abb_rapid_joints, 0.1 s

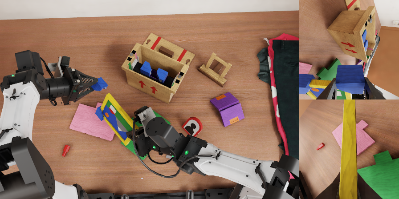R joints 54 84 35 12 -6 31, 209 83 115, 37 71 -60, 56 -68 -47, 12. L joints 14 96 69 -51 54 -20, 354 197 180, 32 -76 -56, 30 -48 82, 35. Camera 24 31 896, 36 -1 -93, -4 -100 0
T_ROB_R: MoveAbsJ [54.5,84.1,34.9,11.6,-6.1,30.6], vmax, fine, tool0;
T_ROB_R: g_MoveTo 11.8;
T_ROB_L: MoveAbsJ [13.9,96.1,69.0,-50.5,54.5,-20.2], vmax, fine, tool0;
T_ROB_L: g_MoveTo 35.0;

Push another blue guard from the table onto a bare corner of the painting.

T_ROB_R: g_MoveTo 0.0;
T_ROB_L: MoveAbsJ [12.7,94.8,64.9,-46.3,58.0,-24.1], vmax, fine, tool0;
T_ROB_L: g_MoveTo 0.0;
